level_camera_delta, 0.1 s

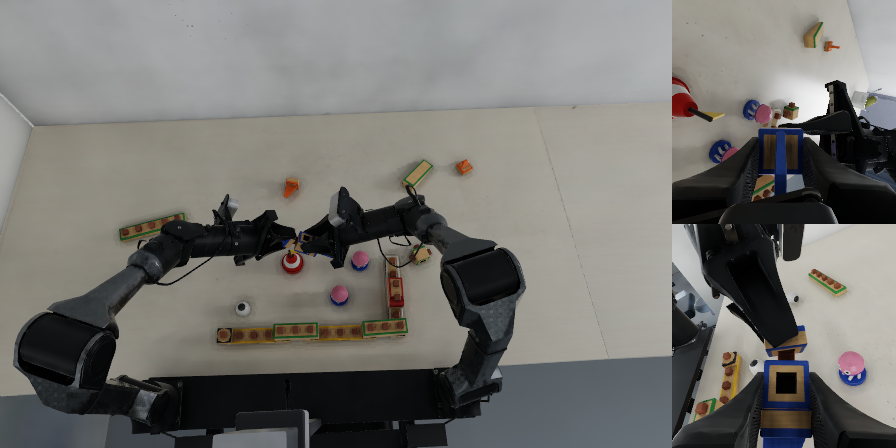R -50 847 330, -91 41 -8, 8 36 93, 31. L -100 835 331, 78 57 27, 50 -82 28, 31. Camera 1013, 1 92 40, 100 -1 0

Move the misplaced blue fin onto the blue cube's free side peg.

R500499500500500500469 L500504500499501500469
